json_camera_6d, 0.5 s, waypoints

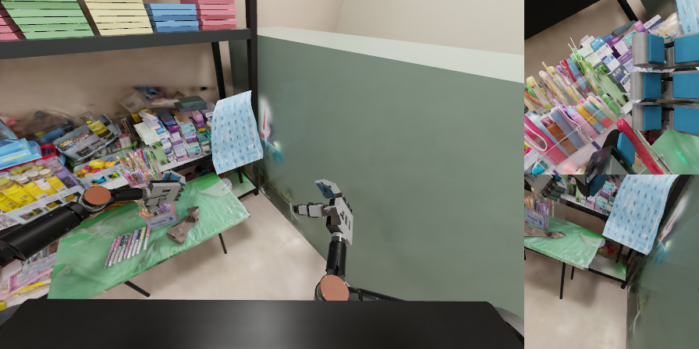R 165 113 663, -72 13 68, -66 13 -74, 140, tips -102 -33 150, -162 -198 129, -134 -218 126, -104 -235 124. L -491 44 851, -64 -56 53, 76 -35 55, 6, tips -99 74 130, -83 90 117, -55 99 108, -29 112 98. Base. Camera 856, 1 -73 -69
{"right": {"position": [0.165, 0.113, 0.663], "rotation": [0.189, 0.982, 0.008, -0.665, 0.134, -0.735], "gripper": 0.140, "thumb": [-0.102, -0.033, 0.150], "index": [-0.162, -0.198, 0.129], "middle": [-0.134, -0.218, 0.126], "ring": [-0.104, -0.235, 0.124]}, "left": {"position": [-0.491, 0.044, 0.851], "rotation": [0.121, -0.750, -0.650, 0.758, -0.353, 0.549], "gripper": 0.006, "thumb": [-0.099, 0.074, 0.130], "index": [-0.083, 0.090, 0.117], "middle": [-0.055, 0.099, 0.108], "ring": [-0.029, 0.112, 0.098]}, "base": [0.000, 0.000, 0.000]}

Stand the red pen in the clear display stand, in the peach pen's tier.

{"right": {"position": [0.165, 0.113, 0.663], "rotation": [0.189, 0.982, 0.009, -0.664, 0.135, -0.735], "gripper": 0.142, "thumb": [-0.102, -0.034, 0.150], "index": [-0.162, -0.198, 0.129], "middle": [-0.134, -0.218, 0.126], "ring": [-0.104, -0.235, 0.124]}, "left": {"position": [-0.490, 0.050, 0.856], "rotation": [0.120, -0.751, -0.649, 0.757, -0.354, 0.549], "gripper": 0.005, "thumb": [-0.099, 0.074, 0.130], "index": [-0.084, 0.090, 0.117], "middle": [-0.055, 0.099, 0.108], "ring": [-0.028, 0.112, 0.098]}, "base": [0.000, 0.000, 0.000]}
